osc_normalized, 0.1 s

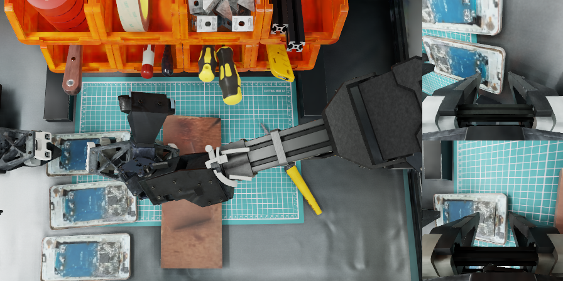R -42 133 31, 39 40 -83, 4 -91 -42, 42. L -53 280 22, 2 -42 -91, -6 91 -42, 40. Camera -151 -9 689, 18 -4 -98, -2 -100 3

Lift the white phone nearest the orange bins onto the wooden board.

[-0.003, 0.009, -0.006, 0.000, 0.000, 0.000, -0.49, 0.001, -0.010, 0.000, 0.000, 0.000, 0.000, -0.39]
